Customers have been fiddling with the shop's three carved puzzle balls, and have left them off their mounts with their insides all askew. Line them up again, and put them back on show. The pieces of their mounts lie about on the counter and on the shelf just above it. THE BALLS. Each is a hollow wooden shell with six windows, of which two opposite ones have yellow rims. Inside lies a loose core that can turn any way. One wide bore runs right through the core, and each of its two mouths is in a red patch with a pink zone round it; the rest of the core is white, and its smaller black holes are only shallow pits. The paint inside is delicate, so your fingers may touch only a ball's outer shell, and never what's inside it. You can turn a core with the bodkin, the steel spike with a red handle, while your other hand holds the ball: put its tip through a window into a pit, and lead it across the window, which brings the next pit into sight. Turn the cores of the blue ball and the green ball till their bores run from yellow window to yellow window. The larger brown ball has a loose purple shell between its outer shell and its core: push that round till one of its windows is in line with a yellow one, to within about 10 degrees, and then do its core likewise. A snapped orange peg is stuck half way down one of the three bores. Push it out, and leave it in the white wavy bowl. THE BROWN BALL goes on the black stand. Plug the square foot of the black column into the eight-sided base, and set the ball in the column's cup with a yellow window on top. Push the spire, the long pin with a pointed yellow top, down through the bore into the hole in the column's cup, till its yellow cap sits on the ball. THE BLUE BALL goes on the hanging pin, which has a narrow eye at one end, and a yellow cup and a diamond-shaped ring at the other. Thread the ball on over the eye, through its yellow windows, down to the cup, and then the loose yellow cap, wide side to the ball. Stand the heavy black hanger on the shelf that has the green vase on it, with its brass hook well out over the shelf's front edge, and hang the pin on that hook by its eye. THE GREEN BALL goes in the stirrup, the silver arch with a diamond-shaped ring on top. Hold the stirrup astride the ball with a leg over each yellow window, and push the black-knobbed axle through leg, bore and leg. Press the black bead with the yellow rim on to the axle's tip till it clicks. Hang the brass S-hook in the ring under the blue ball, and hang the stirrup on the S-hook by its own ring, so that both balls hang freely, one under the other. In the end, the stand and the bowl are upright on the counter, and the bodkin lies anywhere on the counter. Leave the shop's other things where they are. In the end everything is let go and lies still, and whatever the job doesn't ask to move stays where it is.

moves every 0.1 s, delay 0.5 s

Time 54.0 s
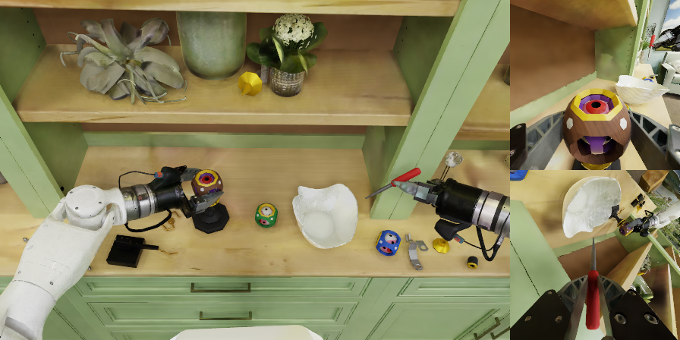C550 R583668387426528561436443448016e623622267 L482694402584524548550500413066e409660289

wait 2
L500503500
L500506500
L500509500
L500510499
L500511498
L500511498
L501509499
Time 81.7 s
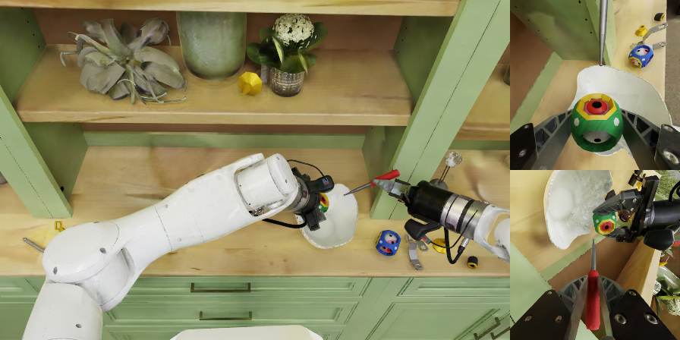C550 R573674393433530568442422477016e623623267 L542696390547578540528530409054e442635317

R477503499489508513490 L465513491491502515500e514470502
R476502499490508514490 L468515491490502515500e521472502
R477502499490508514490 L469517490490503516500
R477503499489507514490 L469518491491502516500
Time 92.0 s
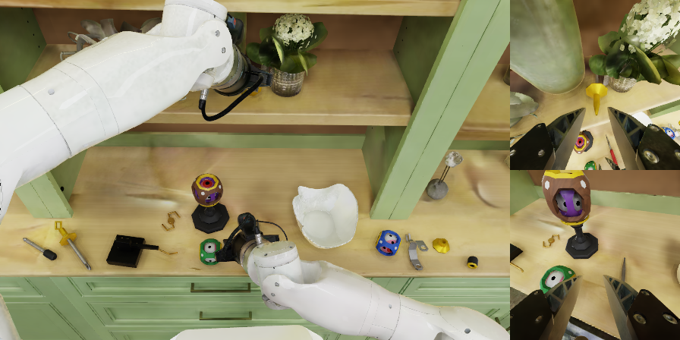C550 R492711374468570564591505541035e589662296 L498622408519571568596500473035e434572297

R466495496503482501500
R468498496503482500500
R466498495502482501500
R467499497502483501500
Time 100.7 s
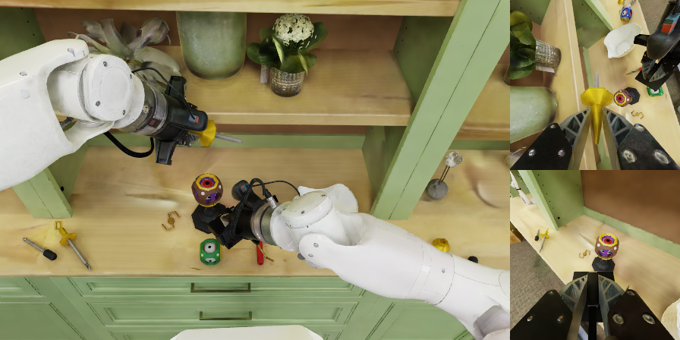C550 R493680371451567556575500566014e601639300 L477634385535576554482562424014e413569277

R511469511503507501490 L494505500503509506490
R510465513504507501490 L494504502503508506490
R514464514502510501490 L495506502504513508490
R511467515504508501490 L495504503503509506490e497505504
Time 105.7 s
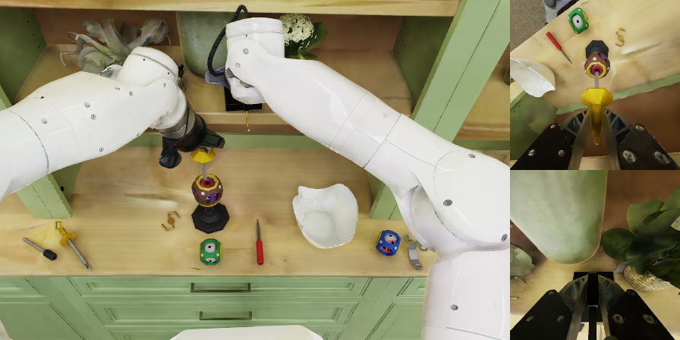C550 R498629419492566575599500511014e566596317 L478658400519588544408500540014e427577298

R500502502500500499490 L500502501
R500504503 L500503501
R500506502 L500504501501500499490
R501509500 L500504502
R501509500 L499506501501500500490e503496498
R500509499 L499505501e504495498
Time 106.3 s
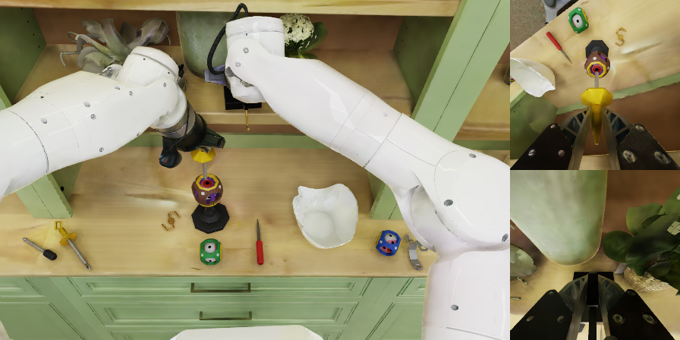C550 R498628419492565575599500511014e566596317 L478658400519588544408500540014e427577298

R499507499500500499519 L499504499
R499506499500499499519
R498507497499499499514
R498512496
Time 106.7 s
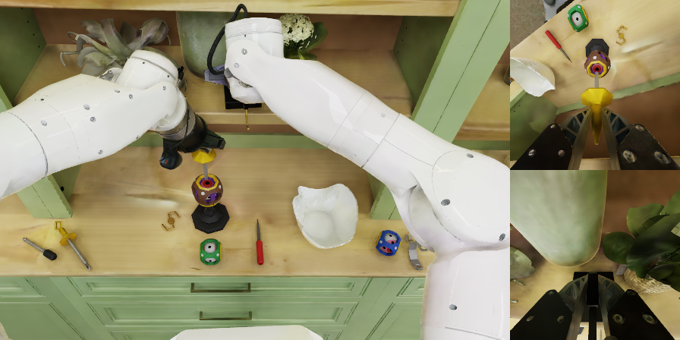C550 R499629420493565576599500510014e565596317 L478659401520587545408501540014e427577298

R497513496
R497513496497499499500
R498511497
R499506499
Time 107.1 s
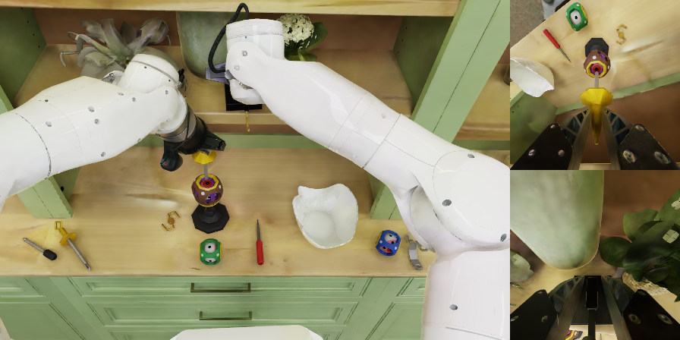C550 R499627420493563577600500509031e566596317 L478660401520587545408500540014e428576298

R501503500
R501502500
hold
hold
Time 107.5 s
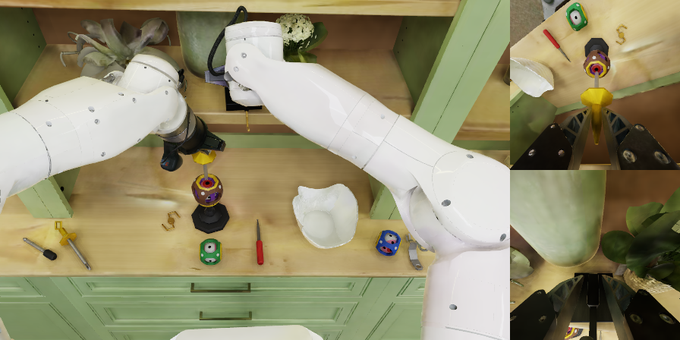C550 R498630419493565576599499510032e566596317 L478660401520587545408500540014e428576298

hold
hold
hold
hold
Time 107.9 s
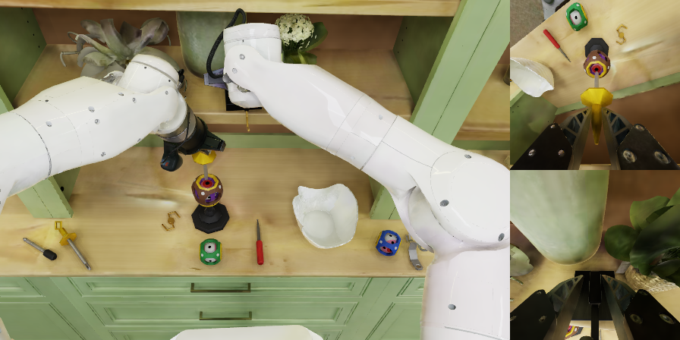C550 R498630419493565575599499510032e565597317 L478660401520587545408500540014e428576298

L500503500
L500506500
L499508499
L498508499
L498508500
L498508500
L498506500
L498505500
L498506500
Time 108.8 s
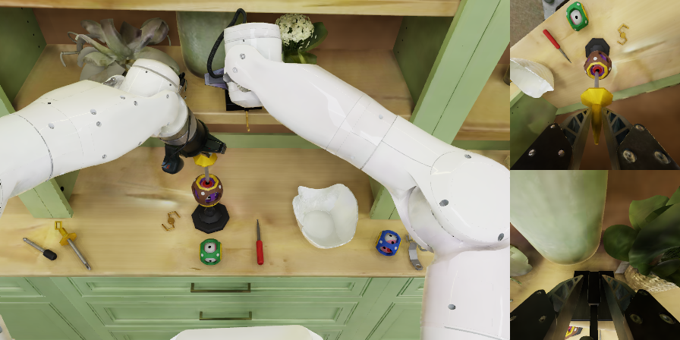C550 R498630419493565575599499510032e565597317 L478663401520587545408501540014e428577299

L498507500
L498507500
L498507500
L498506499
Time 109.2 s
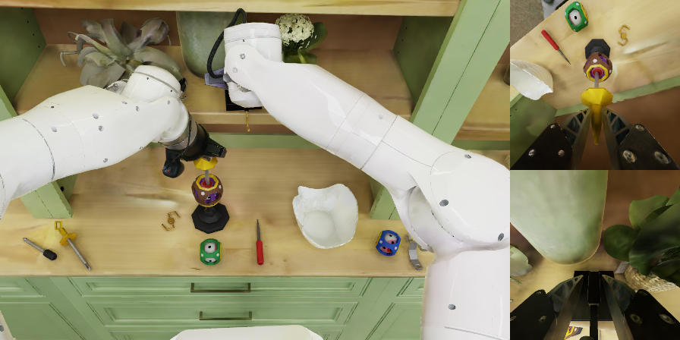C550 R498630419493565575599499510032e565597317 L478665401520587545408500540014e428578299

L497507499
L498507500
L498507500
L498506500
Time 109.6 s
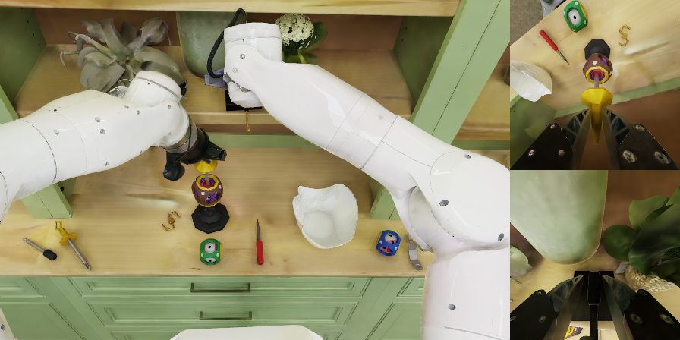C550 R498630419493565575599499510032e565597317 L478668401520587545408500540014e427578300

L498507500
L499507499
L499507499
L499507500
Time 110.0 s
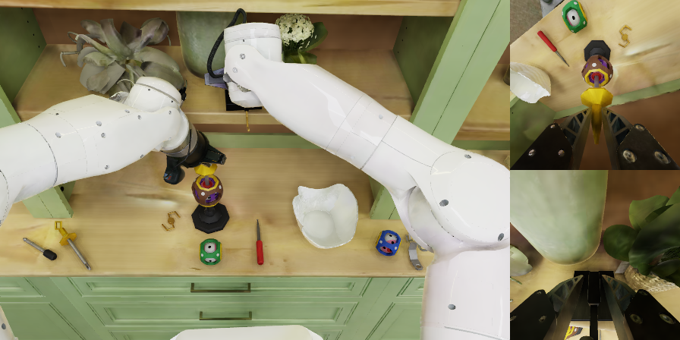C550 R498630419493565575599499510032e565597317 L478670401520587545408500540014e427579300

L498507500
L498507500
L499507500
L499507500
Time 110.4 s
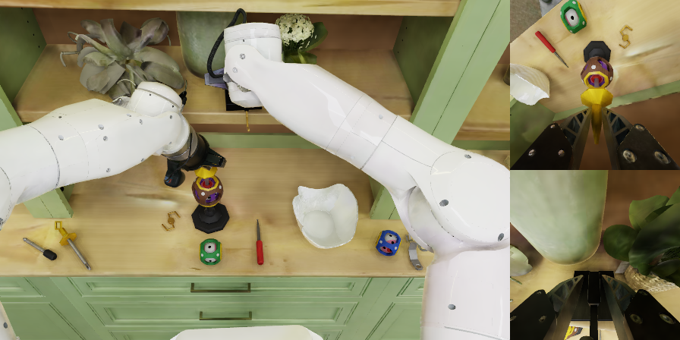C550 R498630419493565575599499510032e565597317 L478673401520587545408500540014e427580301

L499507500
L499507500
L499506499
L499507499
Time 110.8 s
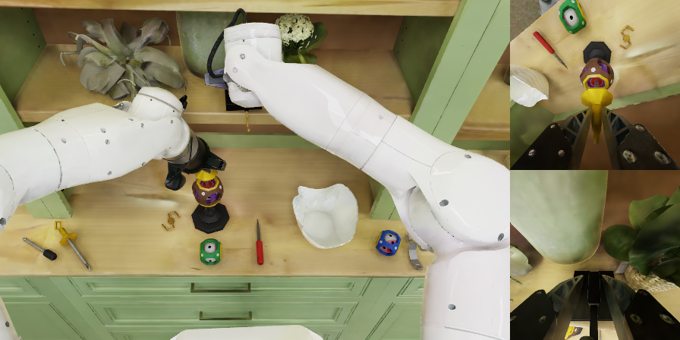C550 R498630419493565575599499510032e565597317 L478675401520587545408500540014e427581302

L499507500
L498507500
L499506500
L499506500
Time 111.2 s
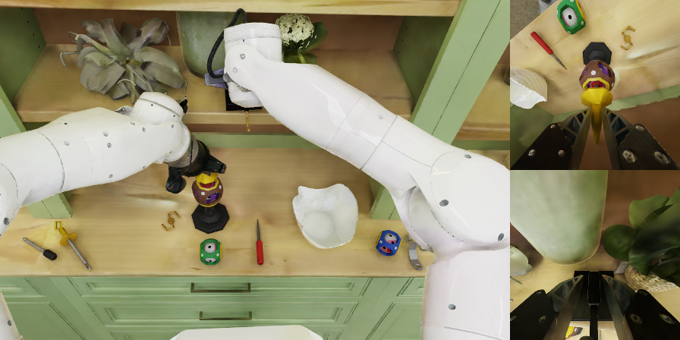C550 R498630419493565575599499510032e565597317 L478678401520587545408501540014e427582302

L499507500
L499506500
L499504499501500500521
L499501500501500500521
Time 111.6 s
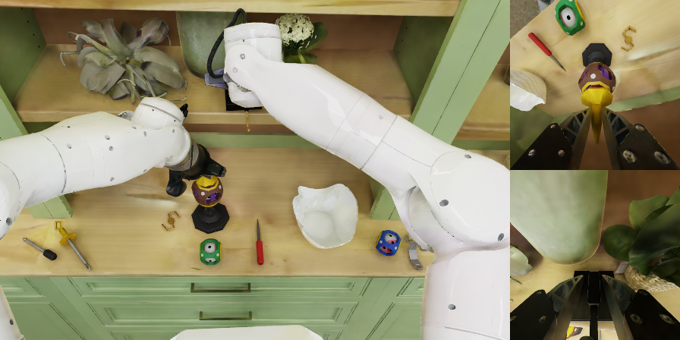C550 R498630419493565575599499510032e565597317 L478680401520587545408501540014e427583303

L498501499500500500515
hold
hold
hold
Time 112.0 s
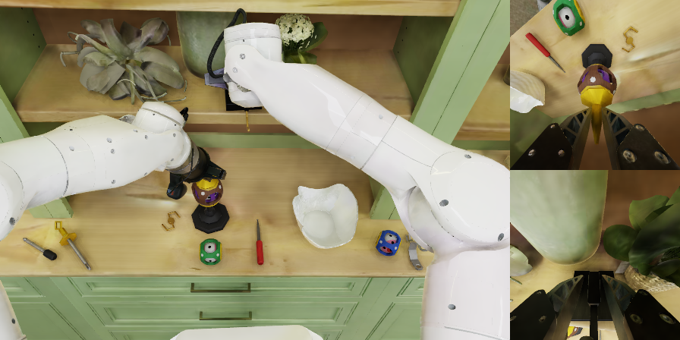C550 R498630419493565575599499510032e565597317 L478682401520586546408501540019e427584304

hold
hold
hold
hold
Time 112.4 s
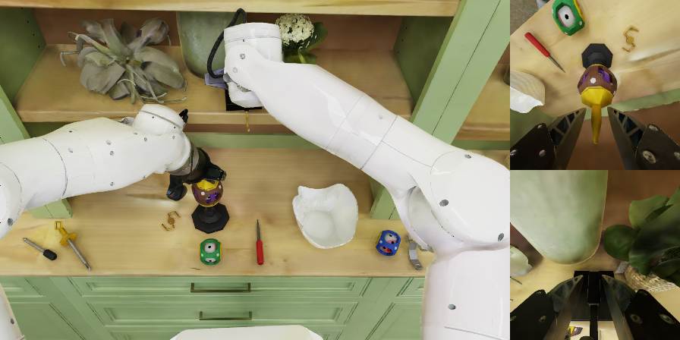C550 R498630419493565575599499510032e566596317 L477683401520586546408500540034e426583302

hold
R501495491 L497487493498494497500
R501489482 L494474487497487493500
R498488487 L497477493499491495500
R499487486 L499482491499491494500
R503487481501498499500 L497482485497486492500
R508482479503497498517 L498483485497484490500
R513483480503496497517 L501490485498484489500e482500488
R519487482503495496523 L501499484498484489500e481504490
R523491484503494495515e528492484 L503502484498484488500
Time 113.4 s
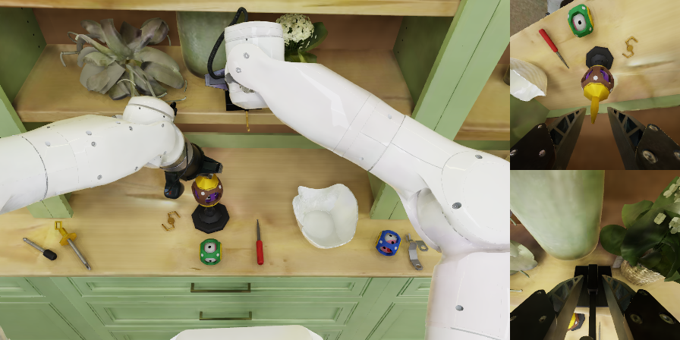C550 R500628414494566575600499509032e569595316 L475675396520587546404509525034e422580298

R524498486502494495514e528495484 L504505486498484489500
R526504488501495494508 L504507487498484489500
R524512488500496495507 L505508488498485489500
R522516488499496496500 L505510488497485489500
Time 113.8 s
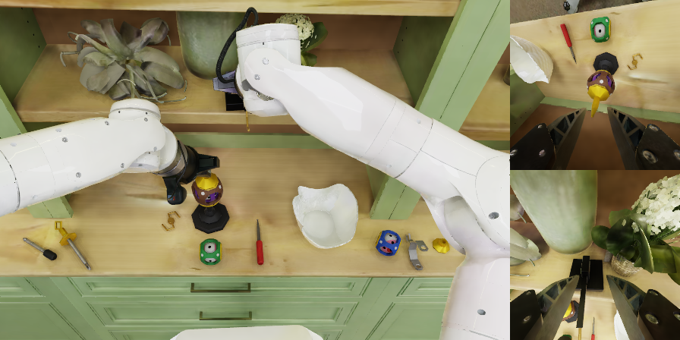C550 R506622407493564577599494514054e577593312 L474671390522585548403524500034e417579293

R520521489498496497500 L506511489497484488500
R520523490498496497500 L506511490497484488500e488515502
R520524489497496497500 L507511491497485489500e489516503
R519525489497497497500 L507511492497485489500
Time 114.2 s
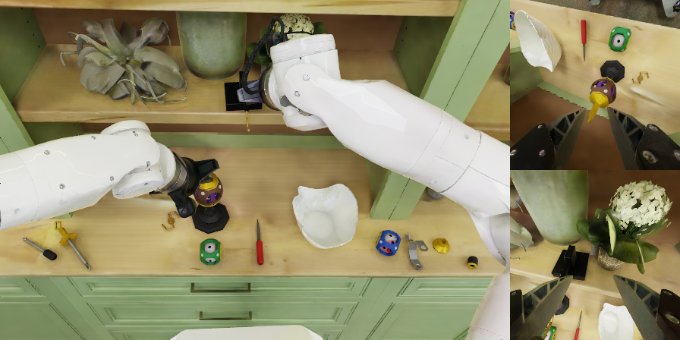C550 R516623402492563577597487520069e588593307 L475673386523582553411540477034e412581291

R518525490497497497500 L508511492497485488500
R517526489497496498500 L508511492497484488500
R518526490497497498500 L507511493497485488500
R518527490496498498500e514505486 L508511493498485488500
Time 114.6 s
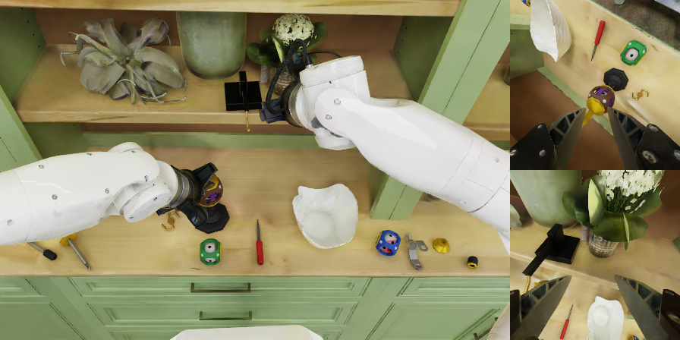C550 R525632399491566575595484526071e597597303 L477677382523580556427552456034e408585291

R516527490496497498500e512503487 L507511494498484488500
R518525491497497497500 L509512493497486488500
R517525490497497498500 L508511494497485488500
R516527489496497498500 L508511494497485487500
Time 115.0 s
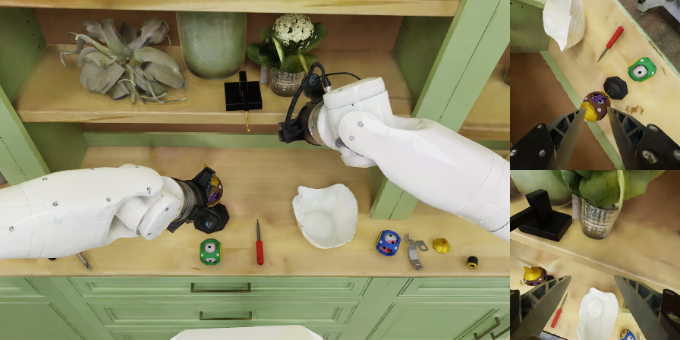C550 R533641396491569572594482530071e603601298 L479681380524577559449561440034e405591293

R517528490496497498500 L510512494497485487500
R516527490496497498500 L508513494497485488500
R517528489496497498500e508503488 L511512493497486487500
R516527490496497498500e507501488 L510512493497485487500
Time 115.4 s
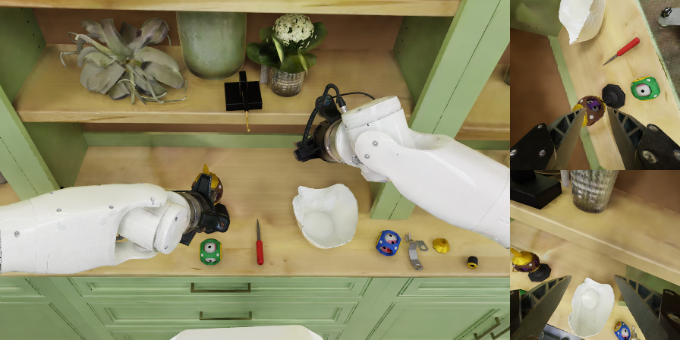C550 R541651393490572568592480534071e608604293 L481685379522575563476567430034e403599295

R518525491495497497500 L510513492497484487500
R517524491495496497500 L512513491498485487500e505527507
R520525492495496498500 L513513491498485487500e507523507
R521526492495497498500 L513513491497486488500
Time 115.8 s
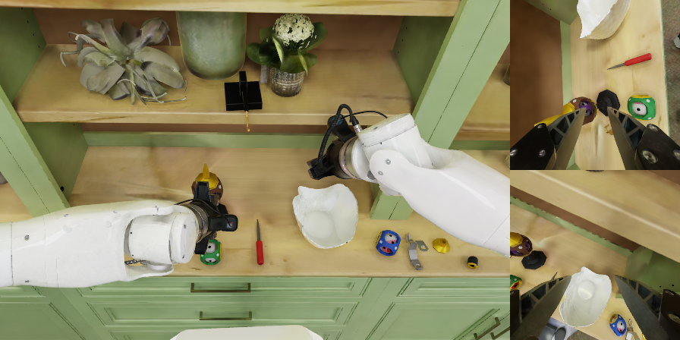C550 R548662390489576564590480539071e612608289 L485689377521572566504567426034e402610297

R522526492494497497500 L515514490497486488500
R521525492493495497500e502496495 L515513491498485488500
R522524493493495497500e501493496 L516514489498485487500e516514511
R524522494493495497500 L516514489498485487500e517510511
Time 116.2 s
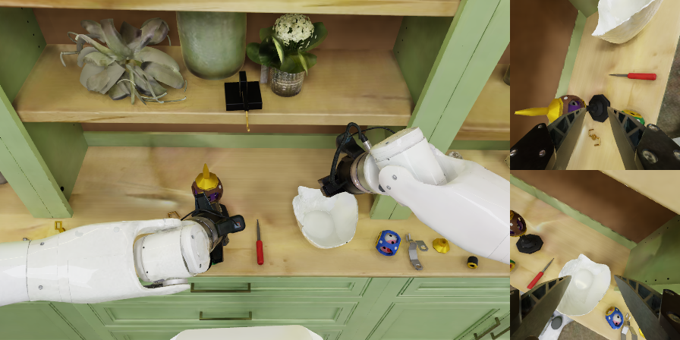C550 R555672387489581558586479546071e615609285 L488694375518569570534562429034e403622299

R523521494493495497500 L515514490498486490500
R524521494492494496500 L517515489498486489500
R524520495491492496500 L518514489499485488500
R524519496490492496500e490482513 L518515488499485488500
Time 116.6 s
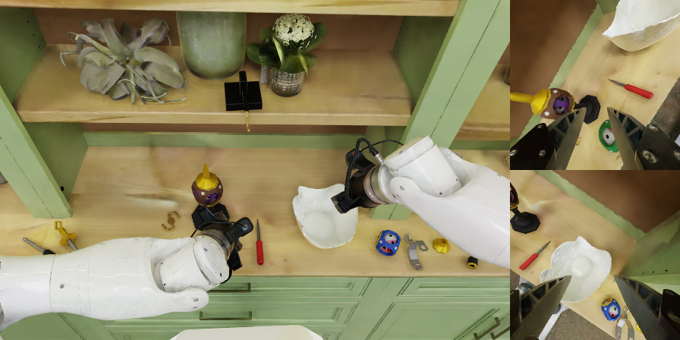C550 R563683383489586550581479554071e616610283 L493698372515568572561551439034e407632302

R525518496489492495500e485479518 L519516488499485488500
R528515497489491493500 L519515489499485488500
R526515497489490494500 L518515490499486488500e525519504
R525515497488490494500 L518514492499486488500e525516503
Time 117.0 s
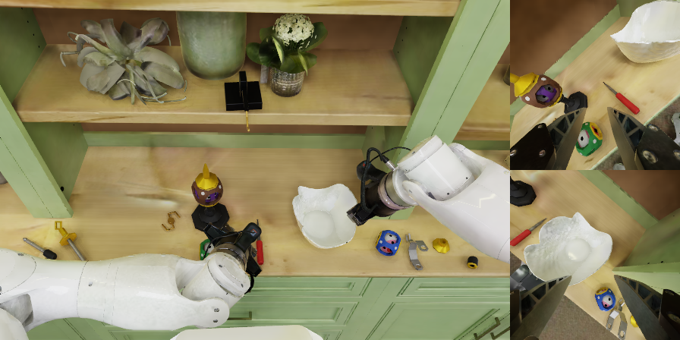C550 R572692381489592538574482565071e614607285 L499703369509566575580540455034e415640306

R524514498489491494500 L514514495500487490500
R520513498491493495500 L512512496500489491500
R516512498493494496500 L509510497500490492500
R510507499496497498500 L506505498500495496500e513484512
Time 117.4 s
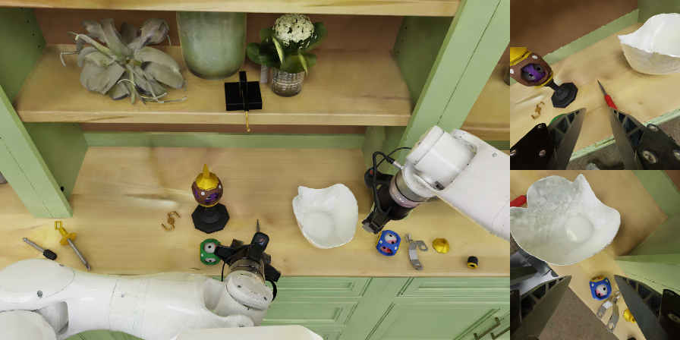C550 R581699379491597521562489577071e608602292 L505709365504564576594523475034e424649307

R507506499498498498500 L502502504501497499500
R506507499498498498500 L501504505500495497500
R505508498497498499500 L501506504499496496500
R505507498497498499500 L501505503500496497500
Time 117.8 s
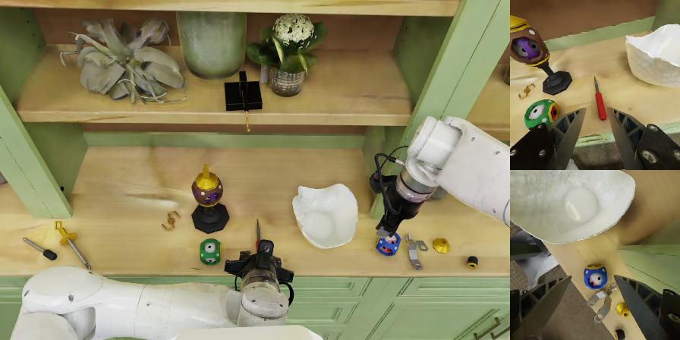C550 R588704378496600507552496585071e601601300 L510714363499564577599508494034e431653308

R505507499498498499500 L500504504500496497500e505497503
R504506499498498499500 L502504503500496497500e505494504
R505506499498498499500 L501503504500497498500
R504505499 L501503502500498498500
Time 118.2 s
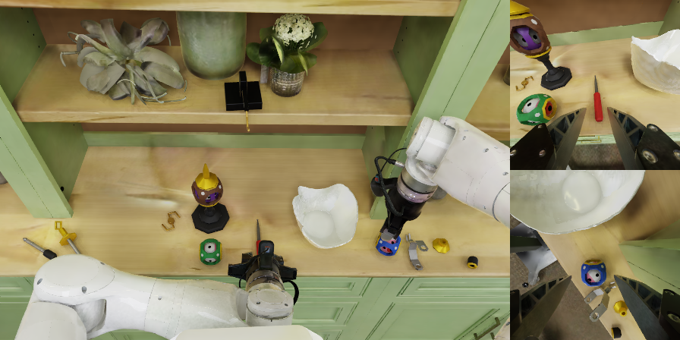C550 R590706378498600503550498587071e598602303 L511715365498564577600505498034e435651311

R502503499 L501502501
hold
hold
hold
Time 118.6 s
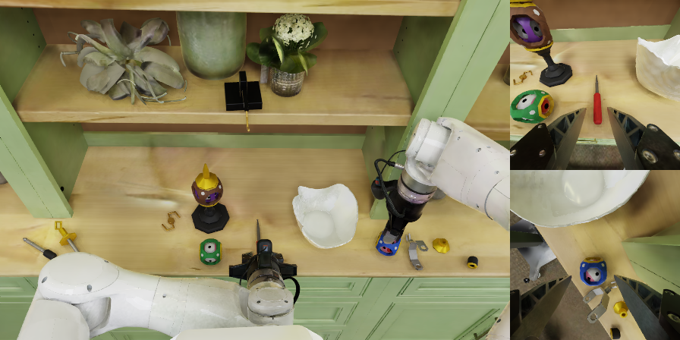C550 R592708377499600501547500588071e597603305 L510716367496563577600501504034e436650311

R501513500 L501509507
R501524500 L501515513
R499520497 L499512510
R498516499 L499510508
R497516501 L500510510e503495503
R498517499 L499511510e503494504
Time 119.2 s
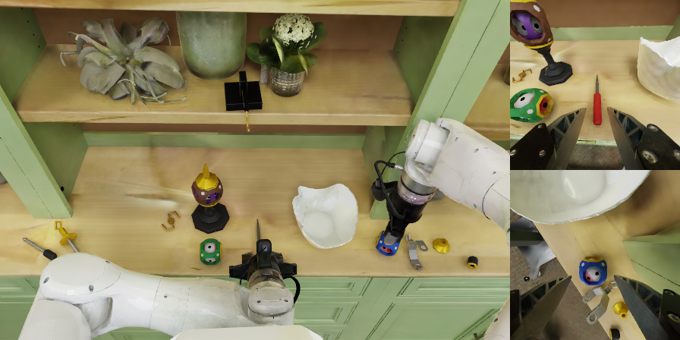C550 R593711378500600501547499588071e596604306 L511718368497563577600500505034e436651311

R498510499 L499505507499501501500
R499508500 L499504505
R498508501 L499504506
R498508500 L499504506
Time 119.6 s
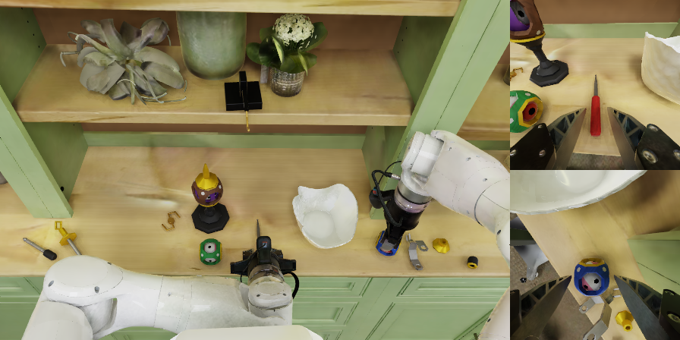C550 R593719377500600500547500588071e596608307 L511723372496564577600499505034e437652311

R498507501 L500504504
R499506501 L500504503
R499506501 L500504503e504494504
R498506500 L500505503e505493504
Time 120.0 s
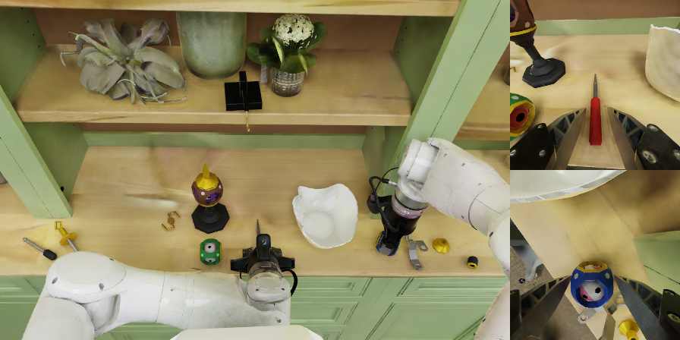C550 R593723377500600500547500588071e595611308 L510725375497564577600500504034e438650312

R498504500 L500501503
R498502500500499500478 L499501501500500500473
R498500501500499500478 L500500500500500500473
R498500501500499500487 L500500500500500500486
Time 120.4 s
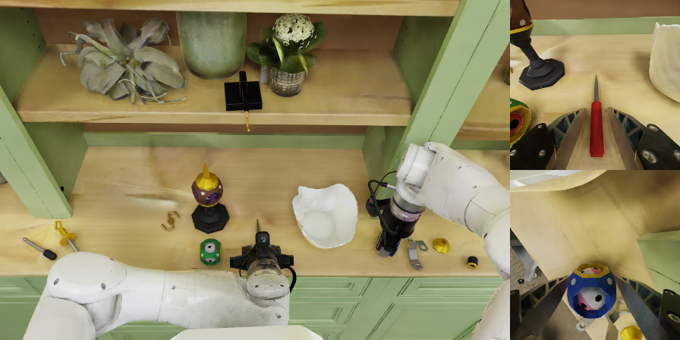C550 R593726377500600500547500588071e595612308 L510726376497565576600500505034e438650312

R499500500500500500495 L499500500500499500492
R500500500500500500495 L499500500500499500492
R500500500500500500495 L500501500500500500492
R499500500500500500505
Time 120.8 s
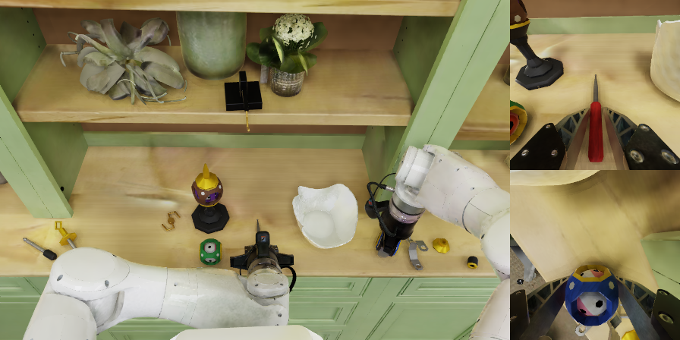C550 R592727377500600500546500589054e594613309 L510727377497564577600500504016e439649312

hold
hold
hold
R498493499 L500488500
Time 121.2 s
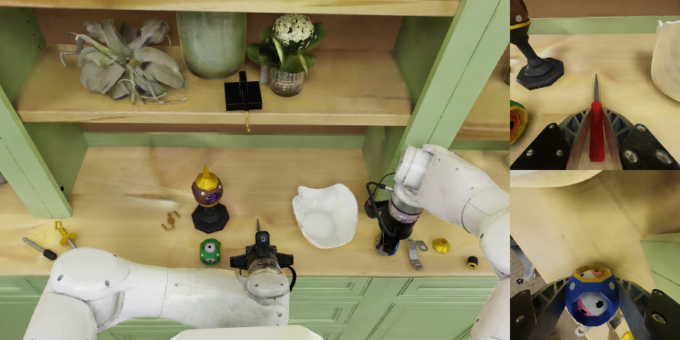C550 R592727377500600500546500589054e595612309 L510727377496564577600500505016e439648313

R497486497 L500476500
R495481497500499502500 L501467501501505504490
R494480497 L500466500501510509490
R494480497500497503500 L499469499501512511490
R491480496500496504500 L498473499501513512490
R490481497501495506500 L498477498501514513490e495466507
R487481498501493508500 L499477498501514512490e497463506
R486482499502493509500 L501477497501515512490
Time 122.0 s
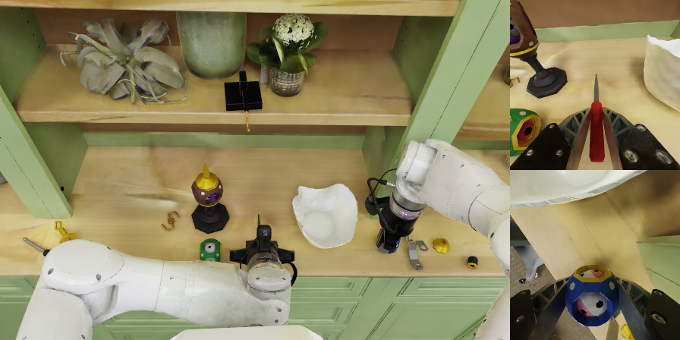C550 R591720376499600500546500589054e596609307 L510716377497564577600507498016e437642314

R484482501503493509500 L503479496500515512490
R482484500504492509500 L505481494499515511490
R481485501505492509500 L507480494499515510490
R480486502506493508500 L508481493499516510490e499469499
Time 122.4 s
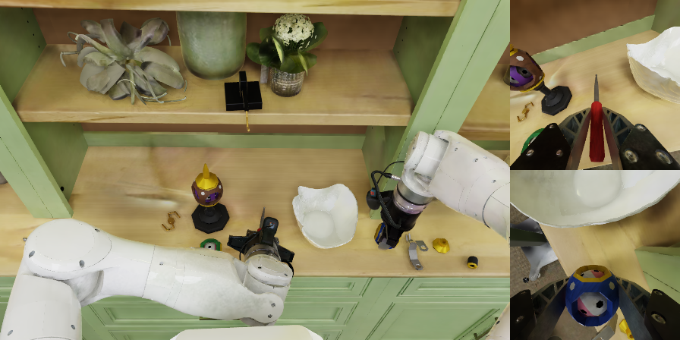C550 R587713375490600500539504592054e599606304 L510707375501564577594525478016e435631316

R479487503506493508500 L509482492499516510490e501469498
R478488503507493508500e511505488 L510482491499516510490
R479489503507494508500e512506488 L512484489498516510490
R477491503507494509500 L513484490498516510490
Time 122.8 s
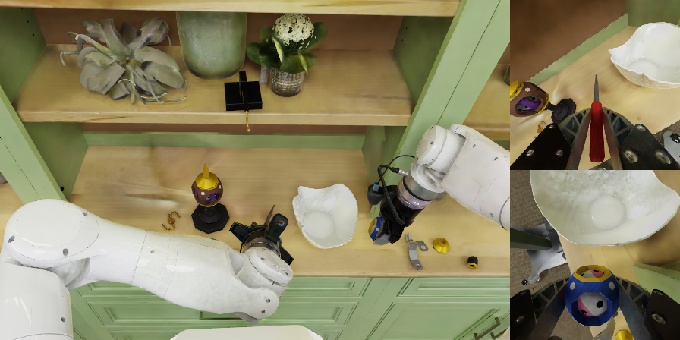C550 R580707375478597503529503596054e602604300 L512700373507566575582539457016e434620317

R477492504507494509500 L515483491498516509490
R478495505506495510500 L514483494498516509490
R478498506505496510500 L512484497498516509490
R480501508505497510500 L510484501499516509490
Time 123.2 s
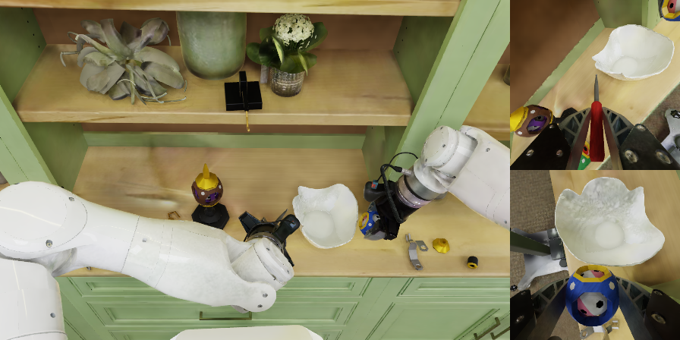C550 R573702376466594510520497598054e606605296 L516694369514571569562548439016e433610316

R482501511505498510500 L509485504499516509490e509470491
R484504512504499509500 L507487508498515509490e513465490
R485506513503500509500 L503487514499515511490
R485509514503500510500 L500490518498515511490
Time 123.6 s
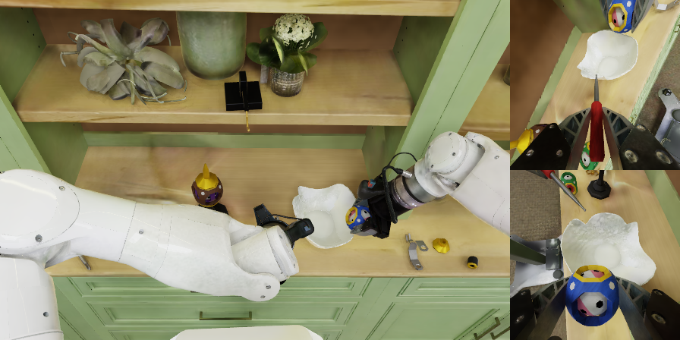C550 R563700378453587515513490599054e609608294 L521689365519576562538552424016e435601314

R487510514503500510500 L499491521498515511490e522470487
R487512513502501509500 L495492527499515511490e527472487
R487512514502501508500 L492492532500515512490
R487514513501500508500 L491495534499514512490
